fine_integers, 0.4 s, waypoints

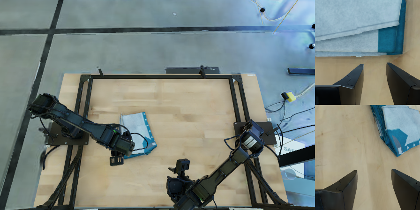R -213 -32 96, 48 55 -68, 86 -14 49, 38. L -90 219 79, 3 -7 -100, -99 -14 -2, 25. Camera -298 38 1049, 41 -1 -91, -1 -100 1
-21302,-3182,9586,-19849,-20327,-12342,3836,-8993,21880,7860,23476,-20367,1131,2489

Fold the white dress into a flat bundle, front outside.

-21314,-3196,9577,-19844,-20344,-12334,3846,-8993,21881,7859,23477,-20367,1131,2842
